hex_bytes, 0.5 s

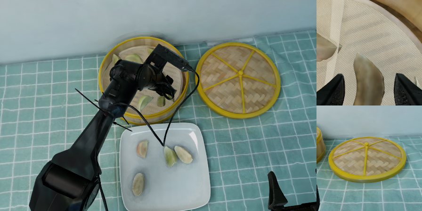R 295 604 76, -12 22 97, 99 1 12, 99. L 6 723 364, 29 87 39, 80 1 -60, 44. Camera 773, 0 93 36, 100 0 0

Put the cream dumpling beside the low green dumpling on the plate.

8008008008008008000008057FC88A7FD7F9805903
